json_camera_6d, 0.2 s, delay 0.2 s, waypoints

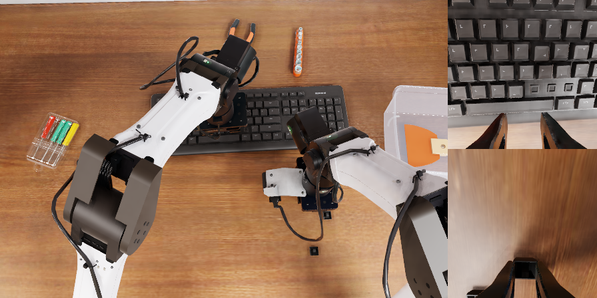R 170 95 909, 0 38 93, -5 -93 38, 16. L -3 -50 910, 8 23 97, 99 -9 -6, 26. Camera 897, 1 -36 -93
{"right": {"position": [0.170, 0.095, 0.909], "rotation": [-0.999, 0.048, -0.024, -0.053, -0.925, 0.375], "gripper": 0.016}, "left": {"position": [-0.003, -0.050, 0.910], "rotation": [-0.069, -0.969, 0.239, 0.994, -0.086, -0.061], "gripper": 0.026}}

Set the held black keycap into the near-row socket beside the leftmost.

{"right": {"position": [0.160, 0.072, 0.883], "rotation": [-0.998, 0.049, -0.028, -0.056, -0.929, 0.366], "gripper": 0.012}, "left": {"position": [-0.008, -0.034, 0.855], "rotation": [-0.125, -0.966, 0.226, 0.887, -0.211, -0.411], "gripper": 0.027}}
